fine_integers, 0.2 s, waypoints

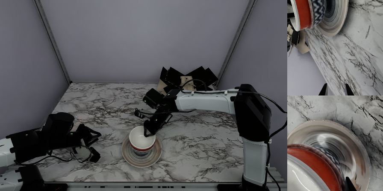R 234 -21 72, -4 39 -92, 76 -59 -29, 23. L 186 201 115, 52 -59 -62, -32 54 -78, 24. Camera -173 5 657, 76 -1 -65, 0 -100 1
23401,-2130,7180,-24962,-11535,-1857,2321,18631,20120,11488,-7568,24336,-11314,2391

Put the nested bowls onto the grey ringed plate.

23601,-2130,5580,-25092,-11894,-1921,0,18630,20120,11487,-7561,24407,-11351,2358
